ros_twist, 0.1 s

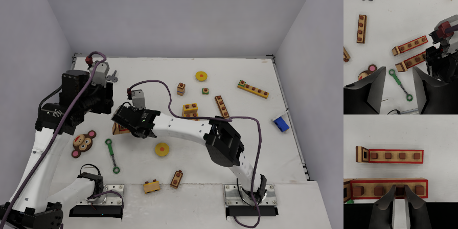R 271 155 112, 69 18 -70, 19 -98 -6, 13. L 263 250 297, 75 -16 -64, -22 -98 -1, 46. Camera -167 21 965, 49 -1 -87, 0 -100 1

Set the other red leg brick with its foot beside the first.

right_twist: {linear: {x: -0.002, y: -0.001, z: -0.045}, angular: {x: 0.00, y: 0.00, z: 0.00}}
right_gripper: {position: 0.000}
left_twist: {linear: {x: 0.000, y: 0.000, z: 0.000}, angular: {x: 0.00, y: 0.00, z: 0.00}}
left_gripper: {position: 0.045}
